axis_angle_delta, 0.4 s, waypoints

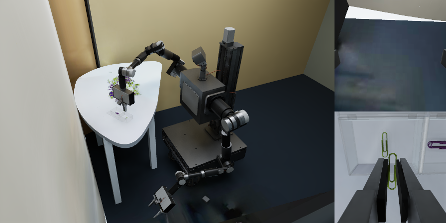R 626 -55 73, 2 -1 -100, 45 -89 2, 6. L 633 399 -470, 73 -1 -68, 0 -100 2, 82. Base. Head -31 33. Camera 955 1305 1114, -34 -72 -61, -90 43 0

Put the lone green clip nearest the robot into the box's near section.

right position: 1.0 1.0 -1.0; rotation: 0.30 0.95 -0.09 0.8; gripper: 0.2
left position: 0.0 0.0 0.0
base: 0.0 0.0 0.0
